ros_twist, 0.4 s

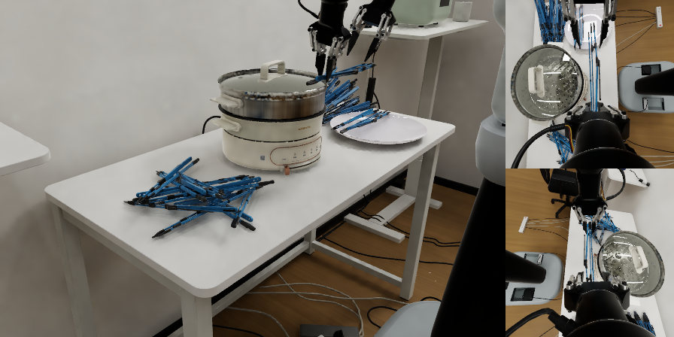R 422 -65 295, 16 44 -89, 98 -2 17, 50. L 418 86 265, 17 -17 -97, -99 -1 -17, 17. Camera -132 948 483, 61 -69 -40, -75 -66 0

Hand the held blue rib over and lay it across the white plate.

right_twist: {linear: {x: -0.004, y: 0.057, z: 0.005}, angular: {x: 0.00, y: 0.00, z: 0.00}}
right_gripper: {position: 0.050}
left_twist: {linear: {x: 0.001, y: -0.032, z: 0.048}, angular: {x: -0.01, y: 0.00, z: 0.00}}
left_gripper: {position: 0.000}
